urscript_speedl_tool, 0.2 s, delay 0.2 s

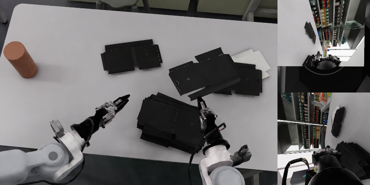R 191 975 366, -19 26 95, 10 97 -24, 1. L -39 962 353, 75 15 65, 13 -99 7, 35. Camera 1117, 0 93 36, 100 0 0

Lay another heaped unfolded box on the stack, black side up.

speedl(in_tool([-0.145, -0.036, -0.014, 0.02, 0.04, -0.01]), a=5) # right
rq_move(255) # right
speedl(in_tool([0.012, 0.032, -0.009, 0.04, 0.46, -0.09]), a=5) # left
rq_move(149) # left
